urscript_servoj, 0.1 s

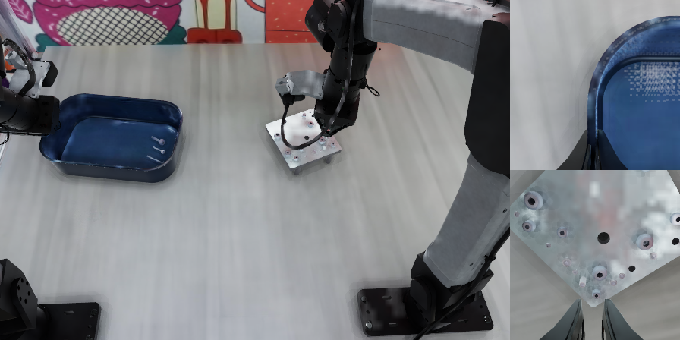R joints 20 104 78 -64 -1 -53, 309 -183 92, -1 2 -100, 96 -29 -1, 15. L joints 10 95 51 -21 11 14, 366 332 51, 45 -11 -89, -13 -99 5, 4. Camera -118 -12 636, 53 -5 -85, -5 -100 3
servoj([0.3493, 1.8137, 1.3648, -1.1213, -0.0240, -0.9263]) # right
rq_move(216) # right
servoj([0.1773, 1.6607, 0.8974, -0.3610, 0.1850, 0.2516]) # left
rq_move(244) # left

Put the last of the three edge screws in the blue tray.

servoj([0.3131, 1.8078, 1.3034, -1.0852, -0.0015, -1.0282]) # right
rq_move(218) # right
rq_move(253) # left
